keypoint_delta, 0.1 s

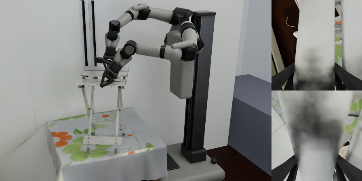R -156 495 1718, -14 98 13, -6 12 -99, 55. L -169 515 1512, -61 79 -4, 2 6 100, 56. Camera 919, 0 34 94, 100 0 0

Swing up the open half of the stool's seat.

R497511505498504460502495542 L498506526499494477497503560
